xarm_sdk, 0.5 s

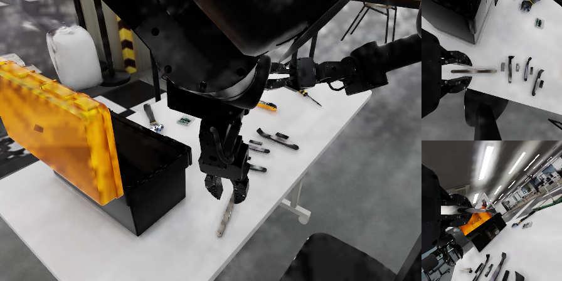R 353 -23 206, 63 77 3, -43 39 -82, 15. L 241 254 64, 9 -27 -96, -95 -32 0, 31. Camera -36 663 544, 51 -65 -57, -79 -62 0
right.set_servo_cartesian([353.0, -23.0, 206.4, -87.6, 35.0, -37.8])
right.set_gripper_position(119)
left.set_servo_cartesian([241.0, 253.6, 64.1, -180.0, -16.7, -71.2])
left.set_gripper_position(250)

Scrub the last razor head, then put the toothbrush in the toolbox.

right.set_servo_cartesian([353.0, -23.2, 206.2, -87.6, 35.0, -37.8])
right.set_gripper_position(0)
left.set_servo_cartesian([242.3, 243.2, 26.0, -180.0, -16.7, -70.6])
left.set_gripper_position(211)
